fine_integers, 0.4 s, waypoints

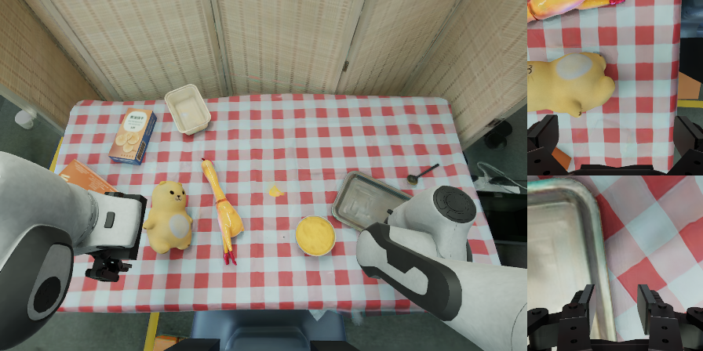R 390 -321 78, 1 0 -100, -82 57 -1, 33. L 332 252 319, 1 0 -100, -100 0 -1, 85. Camera 246 -14 864, 38 2 -92, 2 -100 -2
39042,-32060,7824,-14598,27734,-30,3261,33215,25226,31887,-22088,22189,-137,8498

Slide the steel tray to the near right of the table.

41664,-30851,4683,-16143,26870,-48,4189,33215,25226,31887,-22088,22189,-137,8499
